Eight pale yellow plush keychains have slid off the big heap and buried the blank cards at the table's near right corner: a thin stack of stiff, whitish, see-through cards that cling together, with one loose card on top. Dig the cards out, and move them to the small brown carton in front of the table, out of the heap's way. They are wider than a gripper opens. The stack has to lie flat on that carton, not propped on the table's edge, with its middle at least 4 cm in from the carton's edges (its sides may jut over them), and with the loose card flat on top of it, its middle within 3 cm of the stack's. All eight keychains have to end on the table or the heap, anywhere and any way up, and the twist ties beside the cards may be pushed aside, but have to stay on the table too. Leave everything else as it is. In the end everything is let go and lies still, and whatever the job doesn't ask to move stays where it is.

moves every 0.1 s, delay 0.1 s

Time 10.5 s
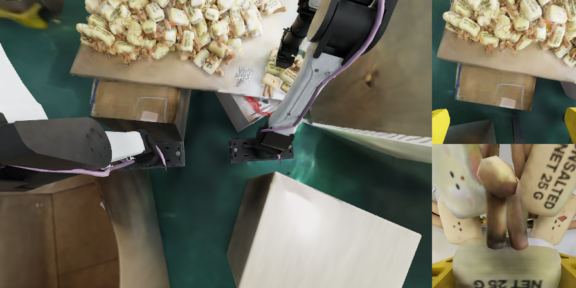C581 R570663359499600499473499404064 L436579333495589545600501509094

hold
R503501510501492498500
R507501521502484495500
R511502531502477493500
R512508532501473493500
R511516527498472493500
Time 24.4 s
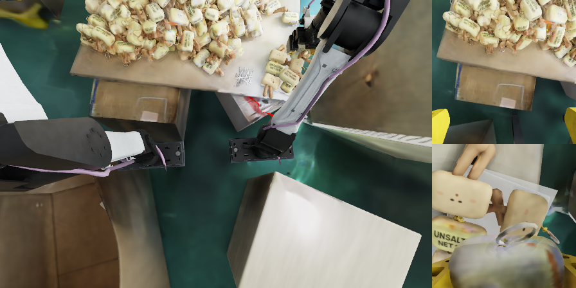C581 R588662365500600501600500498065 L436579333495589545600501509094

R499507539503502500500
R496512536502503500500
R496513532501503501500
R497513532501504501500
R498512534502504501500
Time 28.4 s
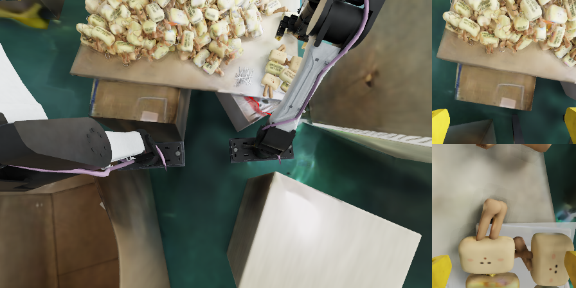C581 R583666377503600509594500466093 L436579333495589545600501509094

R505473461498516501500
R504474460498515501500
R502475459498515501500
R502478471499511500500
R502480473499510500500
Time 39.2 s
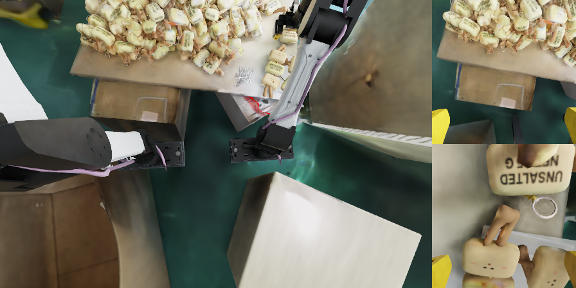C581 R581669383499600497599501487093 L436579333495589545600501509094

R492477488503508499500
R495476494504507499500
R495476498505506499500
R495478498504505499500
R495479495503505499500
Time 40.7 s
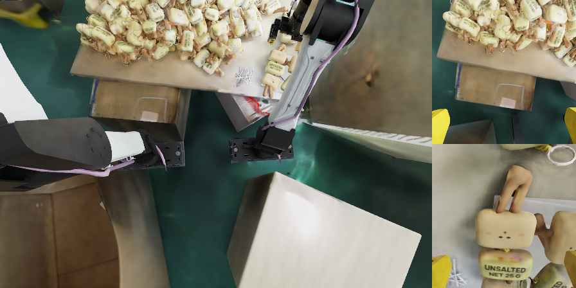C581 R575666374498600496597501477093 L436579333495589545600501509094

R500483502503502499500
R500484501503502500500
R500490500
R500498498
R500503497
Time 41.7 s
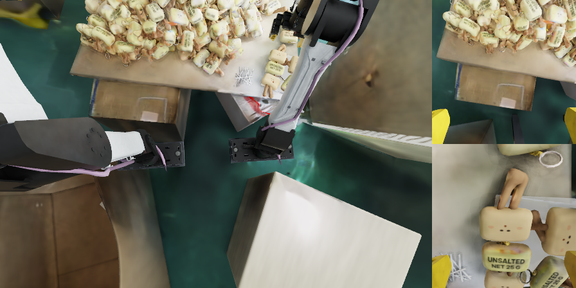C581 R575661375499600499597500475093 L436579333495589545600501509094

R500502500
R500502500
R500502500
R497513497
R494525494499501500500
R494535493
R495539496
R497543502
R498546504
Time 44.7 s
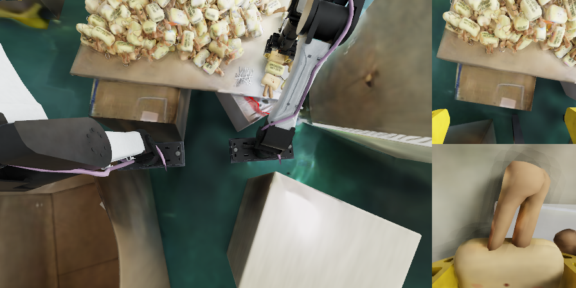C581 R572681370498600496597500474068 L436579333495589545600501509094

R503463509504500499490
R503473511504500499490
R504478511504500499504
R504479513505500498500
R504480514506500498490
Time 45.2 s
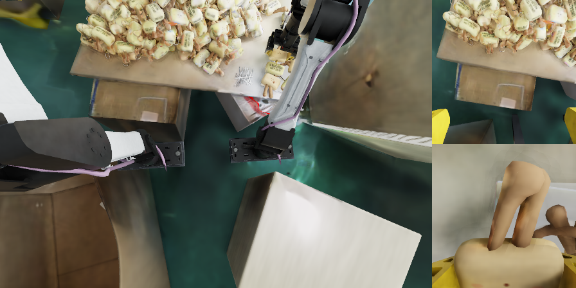C581 R572675369498600493597500474068 L436579333495589545600501509094

R504481513506500498490
R503484511505500499504
R502490507503500499500
R501497502501500500490
R500503498
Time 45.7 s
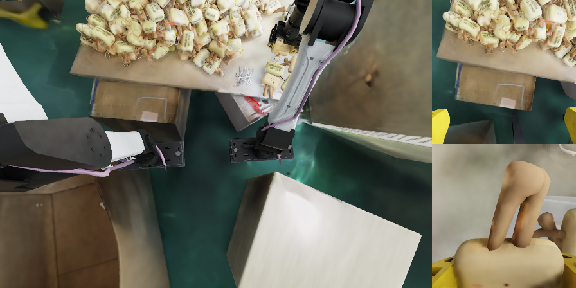C581 R573670373499600499597500474068 L436579333495589545600501509094

R500503497499500500504
R500503498
R500503498499500500490
R500503498
R500503498499500500504
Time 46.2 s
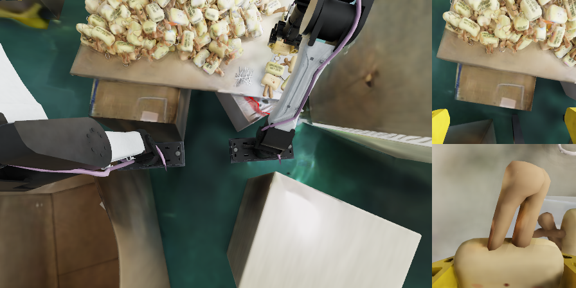C581 R573669373499600499597500474068 L436579333495589545600501509094

R499503498
R499503498
R499503498499500500490
R504501511503499499506
R509499524506498498500
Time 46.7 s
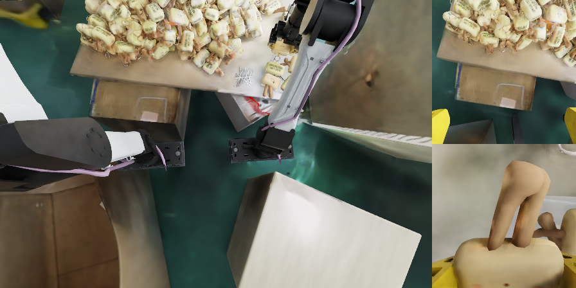C581 R573669373499600499597500474068 L436579333495589545600501509094

R514497536509497497500
R517498544510496496500
R518503542510496496500
R517507539509495496500
R517508539509495496500
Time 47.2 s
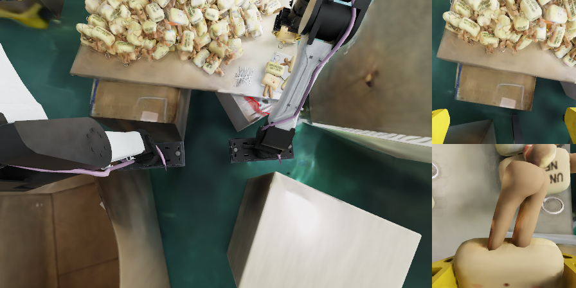C581 R577666386503599511597500475068 L436579333495589545600501509094

R518508541509495495500
R519507544510495495500
R519508544511494495500
R519508543511494495500
R519510542511495495500
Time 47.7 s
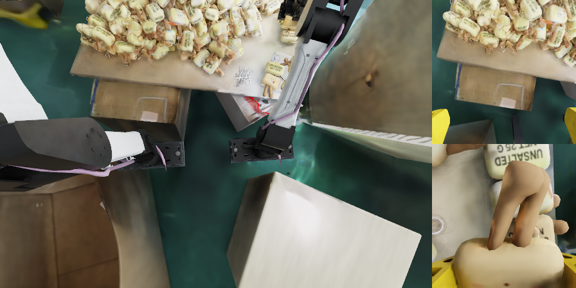C581 R583666401507597523598498479068 L436579333495589545600501509094

R518516542511495495500
R516522541511495494500
R511525528508495496500
R507525516505496497500
R504519508503497498500
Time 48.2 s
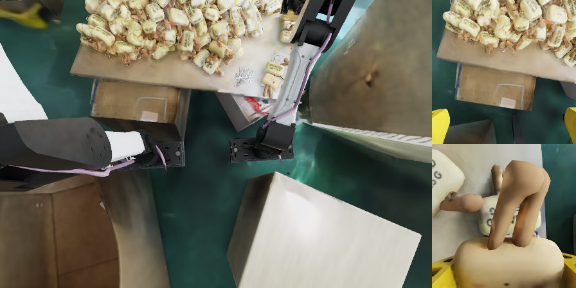C581 R589671414510594534598495482068 L436579333495589545600501509094

R504512509503498498500
R504511507503498498500
R503512506502498498500
R503511506502498498526
R503511505502498499526
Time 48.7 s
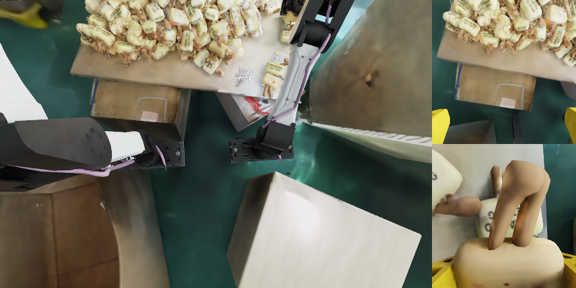C581 R589672415511593535598495483073 L436579333495589545600501509094

R502511505502498499516
R502510503
R502507502
R501503501
R499488495
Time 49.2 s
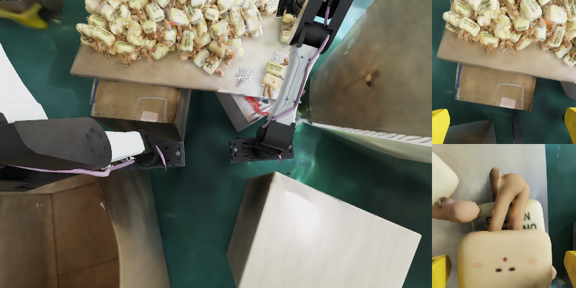C581 R590675416511592537599494485093 L436579333495589545600501509094

R496475488
R492466478497501501500
R492447478500501500500
R491442478501502500500
R489450473499503501500
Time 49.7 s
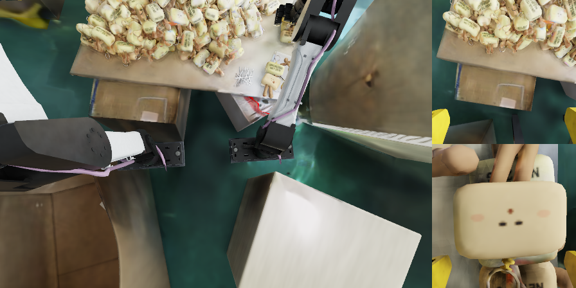C581 R587675406509595529599495485093 L436579333495589545600501509094

R487465469497504502500
R485478463494505503500
R483482459493505503500
R483479460493505503500
R484475462494505503500
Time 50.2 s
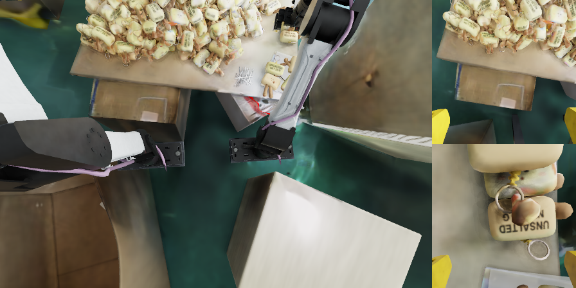C581 R582670391506598520599497483093 L436579333495589545600501509094

R484473462494506502500
R484475460493506503500
R482478457492506503500
R486480470495504502500
R486481472495504502500
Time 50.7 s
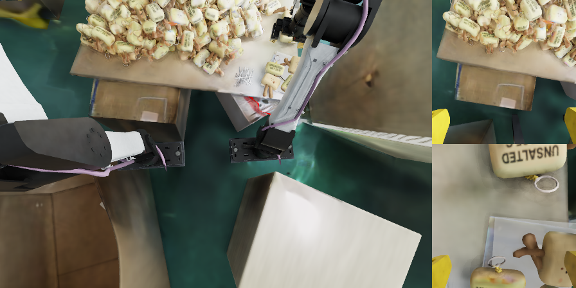C581 R577667376503599510598499479093 L436579333495589545600501509094

R487481475495503502500
R486482472495503502500
R488482479496503501500
R489482481496503501500
R489483484497503501500
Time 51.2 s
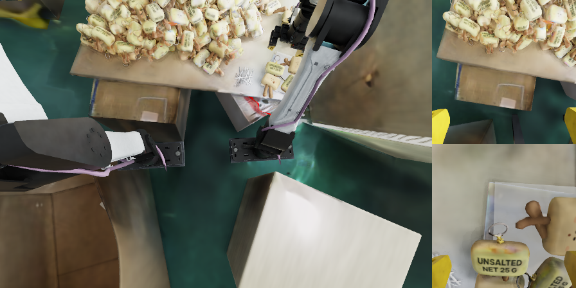C581 R575666368501600504597500476093 L436579333495589545600501509094

R489483482497502501500
R490483483497502501500
R491483485498502501500
R491483486498502501500
R490483485498502501500
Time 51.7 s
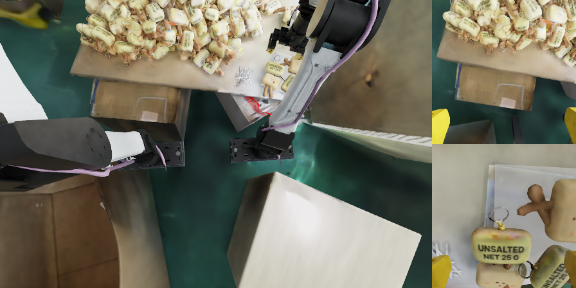C581 R573666364500600501597500475093 L436579333495589545600501509094

R491483486498502501500
R491484489
R492484492
R493485493
R493485493
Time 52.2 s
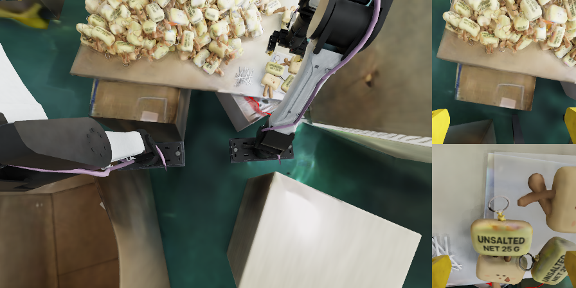C581 R573666362500600500597500475093 L436579333495589545600501509094

R493485494
R493485494
R494486495
R496492496
R498498496
R498502497
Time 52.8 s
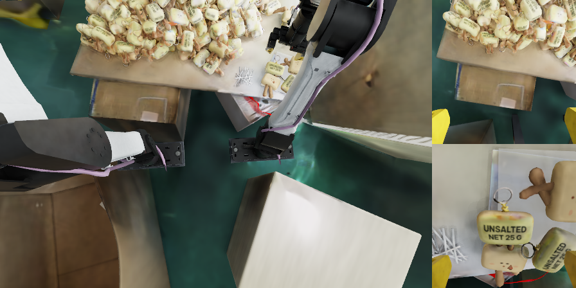C581 R571661361500600500597500474093 L436579333495589545600501509094

R499502499
R500502500
R500502501
R500502501
R500502501
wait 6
R498513497499501500500
R496524494499503500500
R495535492499503500500
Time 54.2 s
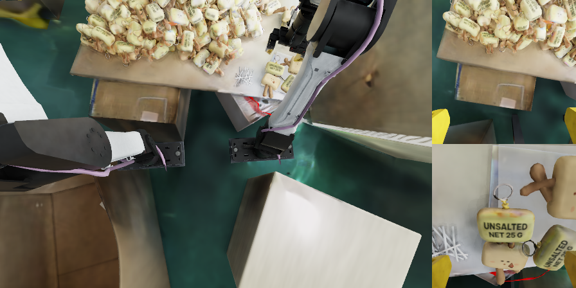C581 R571662360499600500596500473093 L436579333495589545600501509094

R495540492499504500500
R497541497
R499539502
R501532505
R501525504
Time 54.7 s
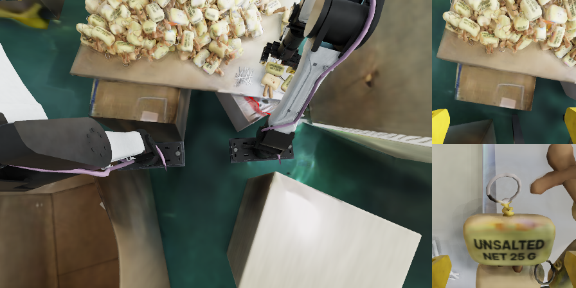C581 R569676356499600497596500471093 L436579333495589545600501509094

R501516503
R500510502
R500507500
R499506498
R499506497
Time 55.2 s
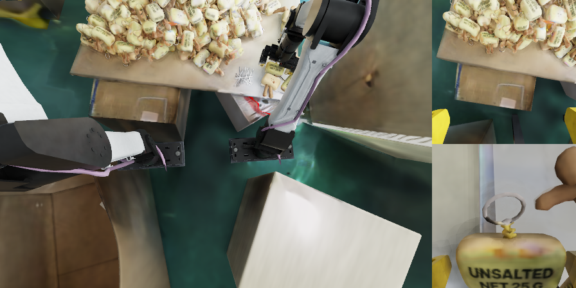C581 R569680358499600499595500470093 L436579333495589545600501509094

R499506497
R499506497
R499505497
R500504498499500500467
R500502499499500500467
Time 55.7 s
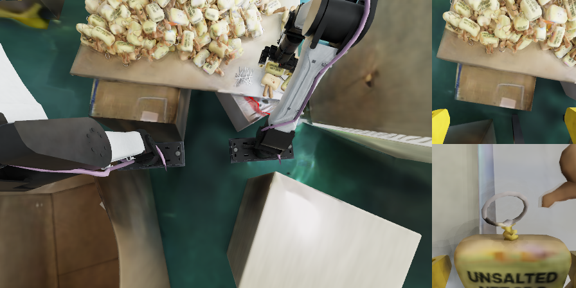C581 R569682357499600499595500470086 L436579333495589545600501509094

R500500499500500500483
R501499500500500500489
R501499500500500500489
R501499500500500500489
R501486501
R501474500
R501462500
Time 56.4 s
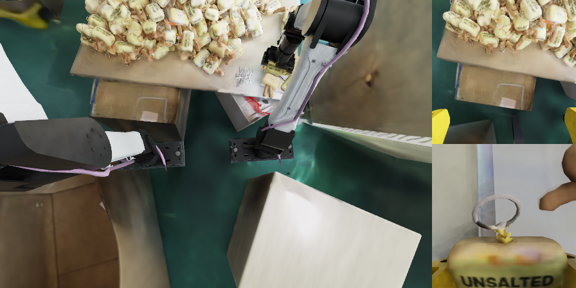C581 R569682357499600498595500470072 L436579333495589545600501509094

R501451502
R502457506
R503469507
R502481506
R502486503
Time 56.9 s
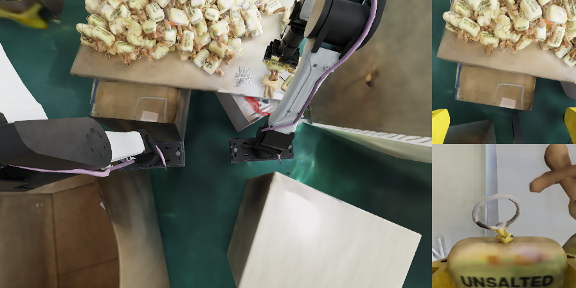C581 R569673356499600497595500470072 L436579333495589545600501509094

R502486505
R502486506
R502486507503500499490
R503488508503500499490
R502493506
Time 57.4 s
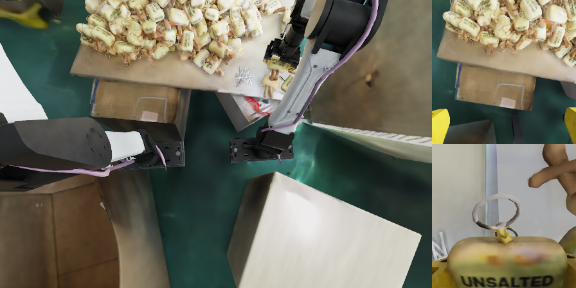C581 R569671357499600497595500470072 L436579333495589545600501509094

R501499501
R500502498
R500502498
R499502498
R499502498
R500502498
R500502498
R500502498
R499502498
R500502498
R505500512501498499506
R511498525503497499500
R516496538504496498500
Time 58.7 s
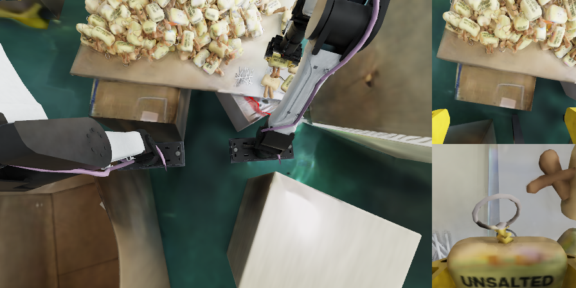C581 R569669359499600499595500470072 L436579333495589545600501509094

R519499542504495498500
R519504538502495498500
R519506533500495499500
R519508533499495499500
R519508533500494499500
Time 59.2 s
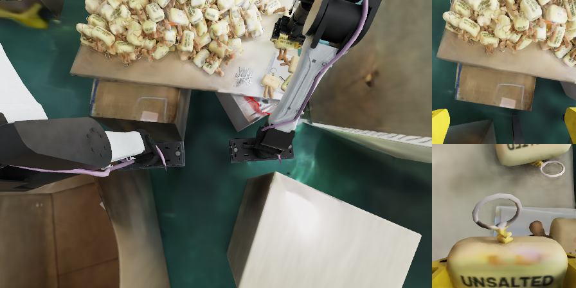C581 R576665377502600508597500474073 L436579333495589545600501509094

R519509533500494498506
R518510532500494498500
R519511533500495499500
R519512533500495499500
R518520530499495499500
